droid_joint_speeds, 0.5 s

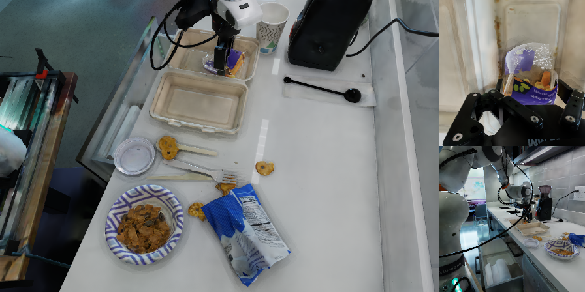R joints 26 32 -9 -99 5 129 33, 629 217 20, -2 -1 -100, 30 95 -1, 83. Camera 587 -308 539, 2 45 -89, 100 -5 -1

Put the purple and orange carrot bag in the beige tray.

[-0.01, 0.00, 0.01, 0.00, 0.00, 0.00, 0.00, 0.02]
